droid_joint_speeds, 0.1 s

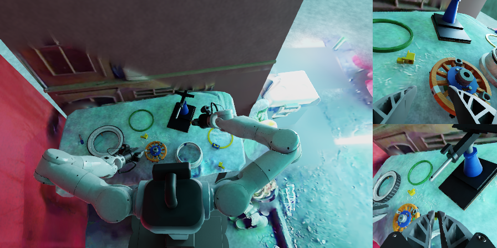R joints 27 -34 -48 -107 126 18 1, 468 -106 230, 40 61 -68, 43 -78 -45, 7. L joints -20 -29 81 -110 -98 -28 -2, 380 215 79, 59 -54 -59, -51 -82 25, 44. Camera -169 -33 1320, 50 -3 -86, -5 -100 0

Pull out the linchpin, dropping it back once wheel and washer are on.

[-0.01, 0.06, -0.03, 0.11, -0.16, 0.13, 0.41, 1.00, 0.00, 0.00, 0.00, 0.00, 0.00, 0.00, 0.00, 0.46]
